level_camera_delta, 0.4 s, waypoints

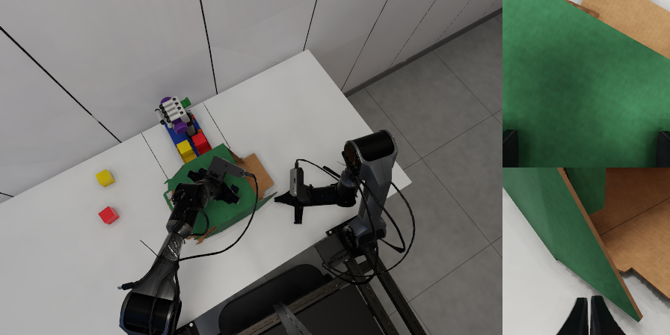R 89 1002 217, -85 53 3, 4 1 100, 0. L -89 900 248, 22 90 38, 87 0 -50, 77. Camera 1038, 0 95 31, 100 0 0

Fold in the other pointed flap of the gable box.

R446498536501500504500 L496527488491500502501
